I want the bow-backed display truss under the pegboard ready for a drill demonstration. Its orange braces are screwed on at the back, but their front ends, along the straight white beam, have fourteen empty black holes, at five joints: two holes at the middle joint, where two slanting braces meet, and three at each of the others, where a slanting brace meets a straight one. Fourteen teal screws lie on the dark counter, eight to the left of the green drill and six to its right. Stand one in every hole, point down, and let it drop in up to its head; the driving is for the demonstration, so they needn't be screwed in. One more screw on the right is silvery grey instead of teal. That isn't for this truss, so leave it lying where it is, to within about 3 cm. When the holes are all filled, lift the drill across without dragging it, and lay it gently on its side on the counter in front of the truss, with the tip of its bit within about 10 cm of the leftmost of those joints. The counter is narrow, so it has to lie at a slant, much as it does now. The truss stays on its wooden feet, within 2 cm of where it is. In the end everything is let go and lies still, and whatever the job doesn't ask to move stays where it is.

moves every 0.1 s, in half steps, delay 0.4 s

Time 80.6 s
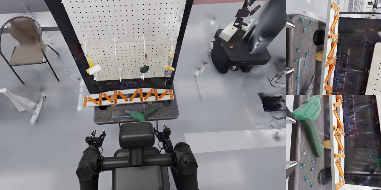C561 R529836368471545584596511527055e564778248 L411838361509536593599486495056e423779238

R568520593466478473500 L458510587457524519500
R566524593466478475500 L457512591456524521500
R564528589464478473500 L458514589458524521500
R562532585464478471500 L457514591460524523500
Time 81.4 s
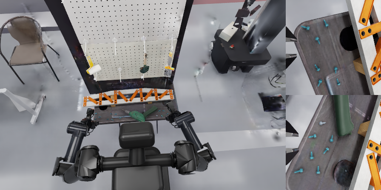C561 R552850395476591532585504553021e585778305 L399852383517591539595496469022e391776287

R511512521481486481500 L494504530479514515500
R509504517491492487500 L498500522487508509500
R505500508496498494500 L497498510494504506500
R504498506 L502498506
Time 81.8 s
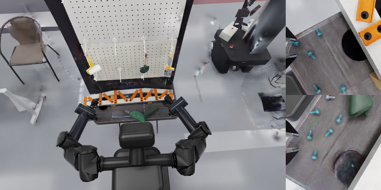C561 R559857403492599507577502564021e580768330 L393858391506599508589499454022e393768315

R502496504
R502496504
R500496504
R500496504
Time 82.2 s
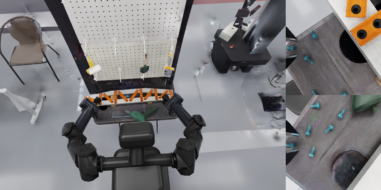C561 R560858404498600502575500566021e574765337 L393857394501600503587500451022e398764325

R500498504
hold
hold
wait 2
R502502504500496500500 L502516502
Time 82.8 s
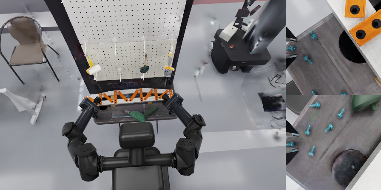C561 R560858405498600503575500566021e574765337 L393858394501600503587500451022e398764325

R502504506500494500500 L504532502
R502512504 L504530498
R500518502500498500500 L500522498
R500520500 L498512500
R502520500 L498504500
R502514500 L500500502502502500495
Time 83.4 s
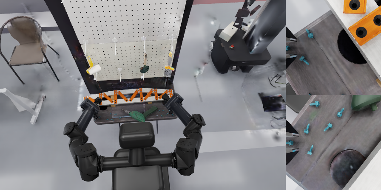C561 R560859406498600503573500568021e573765338 L394862394502600503587500451022e401765326

R500506498 L500500502502502500495
R500500500500500500495 L496502498500500500480
R500500500500500502495 L496500498500498500483
R500500500500500502481 L498490500504496498492
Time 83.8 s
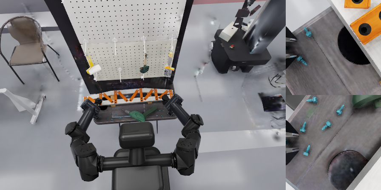C561 R560862406498600502573500569021e571765338 L394863395502600503587500450020e402766326

R500500500498500500483 L500480502508494495492
R498488500504502504491 L499462508519488489492
R496476502508502507491 L501450512529482486492
R482464503515508517492 L501448518533480484492
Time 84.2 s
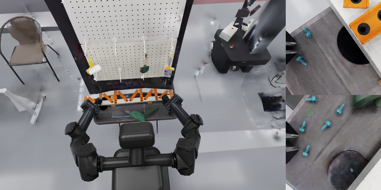C561 R560862406497600503572500569009e571765338 L394863395502600504587500451009e400766324

R461454507522512524491 L503454520533480484492
R442448520528512526491 L506458528535478486492
R426450527530512528491 L508460533537478487492
R410458532532514528492 L515468537537478487492
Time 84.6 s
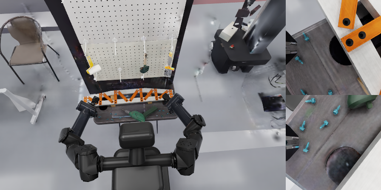C561 R558857408492599510574499567009e575766335 L395853399509597524592501461009e394769315

R397462537532514528491 L517472539535478488492
R385470536530512528491 L521476542537478491492
R387474542532514526491 L519478543539478491492
R385482540532514524491 L521490540537480493492
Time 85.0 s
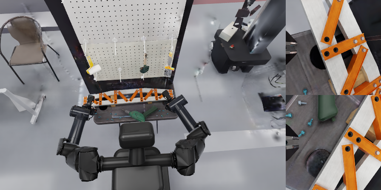C561 R545845416477591534581498559009e578772326 L395844407511585551597502476009e394775303

R387490538532514522491 L517494539536478495492
R395500535532512522491 L520500535536478497492
R402508531533512520491 L518506533536478497492
R420520522531514518491e450510492 L518514527536480499492
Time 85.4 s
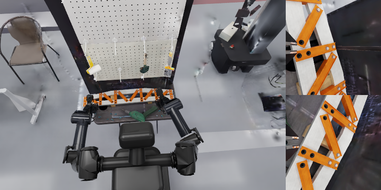C561 R521836427466573559586499551009e567780320 L398838418505567574600501492009e402783297

R427528515531512518492e456502503 L514520523534480500492
R453532507529510512491 L513522515530480502492
R466522506527510512492 L513520511528482502492e528498534
R486518501518506507492 L512516507518490501492e508492533
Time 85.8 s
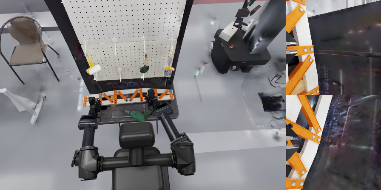C561 R501834436464548580591500541009e553784317 L401836426492542590600501508009e413788295

R494516500510504503491e488486525 L506512504510496503492
R498506502506502502491e501490520 L498500506506496500492
R496504500 L504502504
L504498502
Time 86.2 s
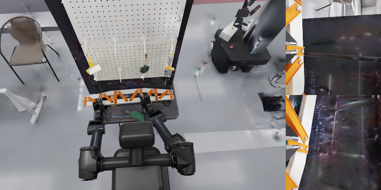C561 R493838437466529590594500535009e545784319 L403840428481524595598500520009e421789299

hold
hold
hold
hold
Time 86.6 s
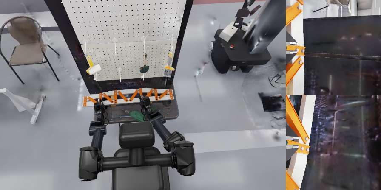C561 R493839438467527591594500534009e544783321 L402840428479522595598500522009e421788301

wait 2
R498506498500500498491 L498502498500500498492
R498512498 L498506496502500494492
R498514498 L498510496
R496512500 L498514498e487494509
R498510500e501490518 L500506502e483494511
R498506500e505490516 L500504502
R496504500500496494491 L498504502
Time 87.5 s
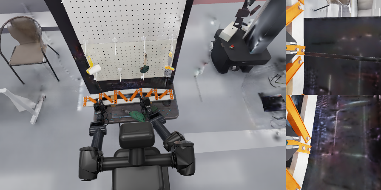C561 R494841438467527591594500534009e543782322 L402842428479521595598497522009e421788302

L498504502
R500500500500500500514 L500502500498500502514
R500500500500500500512 L500502500500500500512
R500494500496508498509 L500492500496506500509e467496488
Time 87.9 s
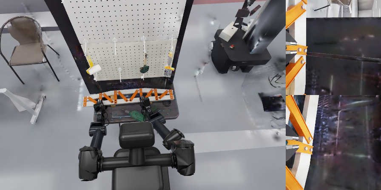C561 R493842438467527590594499534009e543781324 L402842428479521596597497522009e420787303

R502488500490514497500 L500486500488512499500e446494474
R505484490480526499500e541506491 L498470498480530503500
R517486483470540496500e534502498 L495468492472538500500
R514480477468540494500 L485468487468542504500
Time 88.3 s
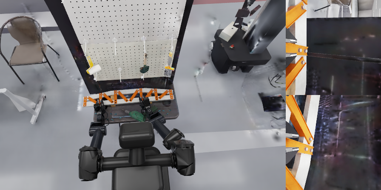C561 R494841439470529591595498532019e544781324 L403843428480524595598496522019e417786302

R521472483468544500500 L487474487465546508500
R539484481466548506500 L483480485465546512500
R546492475465550508500 L481482487467546514500
R554502474465550512500e491488519 L481492483467546518500
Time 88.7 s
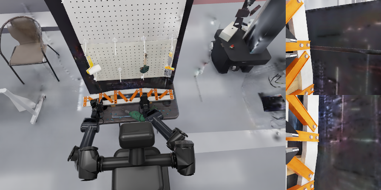C561 R498839436496547588600498506019e548781323 L403839426504543590600497497019e402782299

R556508472467550514500e498486524 L479500482469544520500
R568512475469550514500 L479506480470544524500
R564520469469550520500 L479512478472546526500
R565526467470552522500 L483518479474546528500
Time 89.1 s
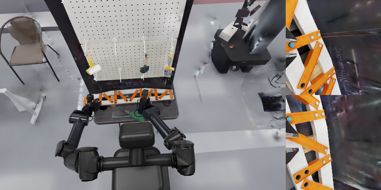C561 R507839429522570568595500469019e544780325 L402839421528566569593499463019e389771304

R563530466472552524500e513492513 L483524479476546530500
R558534468476552528500e521492516 L488530477478546530500
R562536472478550525500 L492534477480548533500
R550540472480550531500 L494538477483548535500
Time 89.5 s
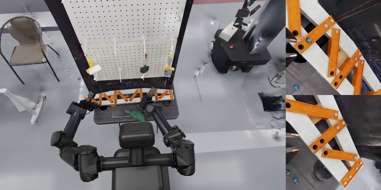C561 R521842423533586540578499437019e544778328 L399843415534585541575503434019e387763314

R542542475482552533500 L495540480485548535500
R529538480486548531500 L497536482488542533500
R519532485490542527500e519490513 L497530488492538529500
R511522493495528520500e523492512 L500520494497526520500
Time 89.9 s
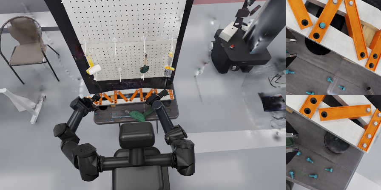C561 R532850416523596514550501413019e546777330 L396850409522596518546506411019e391760323

R514514497497514508500 L500514496497516512500
R502506498498506504500 L500506498500508506500
hold
hold
